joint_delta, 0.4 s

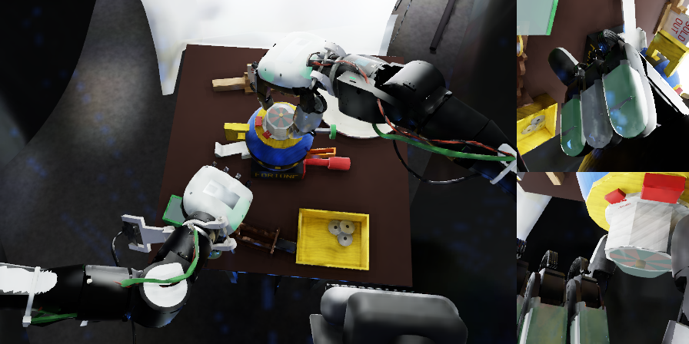R joints -1 -73 69 10 -22 -73, 457 4 159, -50 50 -71, -72 -70 2, 44, tips 45 106 70, 47 37 75, 21 76 6, 35 74 -10, 48 73 -25. L joints 35 -55 19 97 61 -30, 295 103 70, -9 -24 -97, 96 -27 -3, 34, tips 31 -100 73, 31 -40 76, 20 -73 13, 36 -71 1, 49 -73 -16. Camera 131 19 767, 35 3 -94, 7 -100 0

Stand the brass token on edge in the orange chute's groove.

R499506471321504691479t500500500i500500500 L546478497545516471498t500500500i500501500
